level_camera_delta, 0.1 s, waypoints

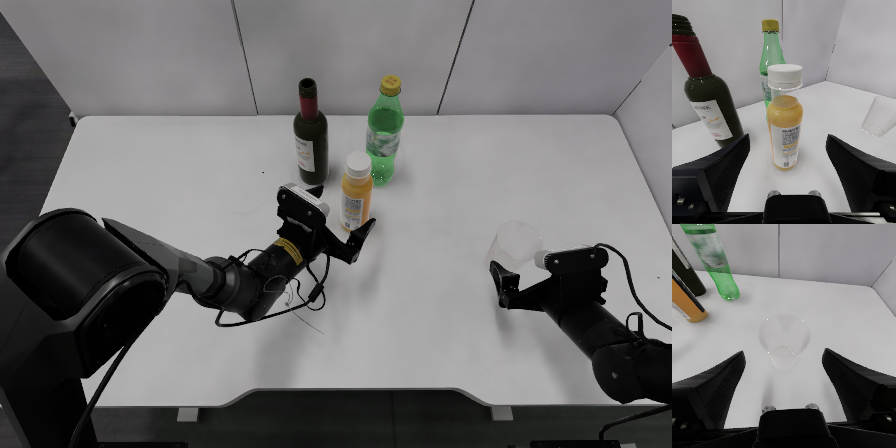R 300 591 267, -13 55 83, 99 -1 16, 98. L 12 575 360, 58 29 76, 79 0 -61, 98. Camera 683, 0 87 50, 100 0 0

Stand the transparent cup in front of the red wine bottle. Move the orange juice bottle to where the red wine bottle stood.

R494518534505498502501 L522516535500499499501
